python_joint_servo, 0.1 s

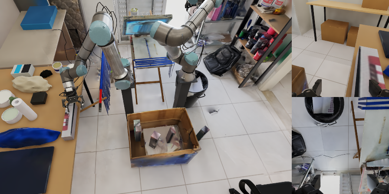R joints 44 -127 111 -95 -71 -41, 372 -348 426, 48 -2 -88, 3 100 -1, 88. L joints 176 -79 134 -125 -41 60, -314 647 79, -77 -16 -61, -27 96 9, 87. Camera -1037 220 1119, 60 -7 -79, -12 -99 0
right.servo_j([0.763, -2.216, 1.934, -1.666, -1.235, -0.711])
right.gripper.move(0.088)
left.servo_j([3.079, -1.386, 2.331, -2.189, -0.708, 1.042])
left.gripper.move(0.087)

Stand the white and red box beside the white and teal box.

left.servo_j([2.901, -1.387, 2.328, -2.163, -0.649, 1.109])
left.gripper.move(0.088)
